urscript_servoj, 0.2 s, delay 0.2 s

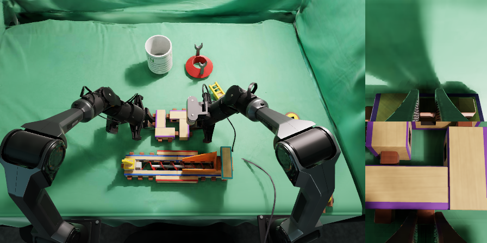R joints 21 116 -68 44 45 -102, 333 -53 20, 1 50 -86, 100 -1 0, 13. L joints -19 114 -66 -40 45 -77, 336 87 19, 0 -50 -86, 100 0 0, 13. Camera 0 0 851, 38 -2 -92, -2 -100 1
servoj([0.3683, 2.0206, -1.1906, 0.7758, 0.7799, -1.7778]) # right
rq_move(221) # right
servoj([-0.3243, 1.9904, -1.1443, -0.7009, 0.7892, -1.3404]) # left
rq_move(222) # left

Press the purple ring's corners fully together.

servoj([0.3664, 2.0123, -1.1977, 0.7571, 0.7881, -1.7519]) # right
rq_move(255) # right
servoj([-0.3240, 1.9904, -1.1441, -0.7017, 0.7892, -1.3390]) # left
rq_move(255) # left
